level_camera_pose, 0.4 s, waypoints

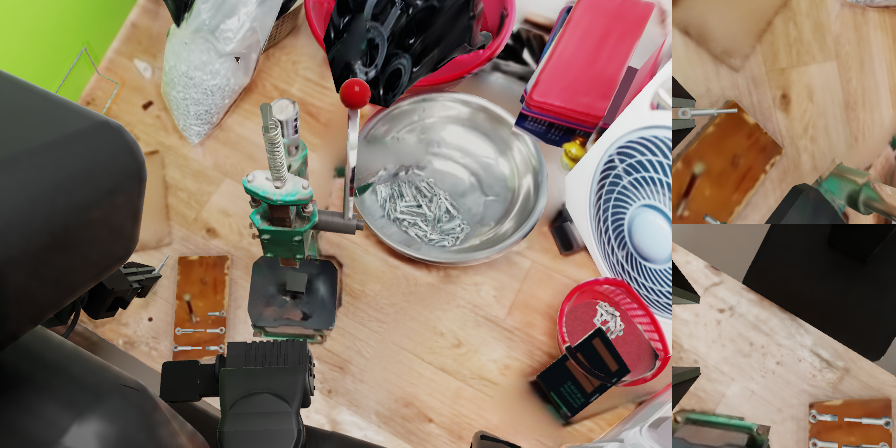R -70 871 159, 2 100 6, -3 -6 100, 48. L -288 899 339, 43 81 41, 70 -1 -71, 9. Camera 947, 0 90 43, 100 0 0
R482718290502600506497494600048 L428725335543581541570499429009

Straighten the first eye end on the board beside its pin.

R490720283501600503497497600050 L427725327551572546554515417000
